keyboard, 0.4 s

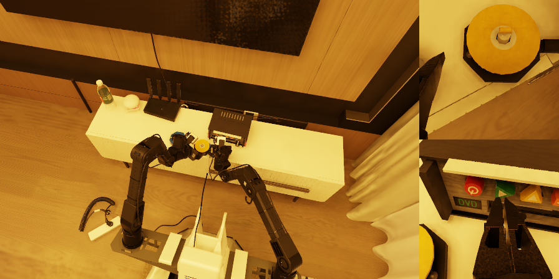R 72 1256 735, 9 26 96, 100 0 -9, 0. L -62 1255 686, 53 62 58, 74 0 -67, 100. Camera 1320, 1 86 51, 100 -1 0

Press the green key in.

R> d1 r4 w10
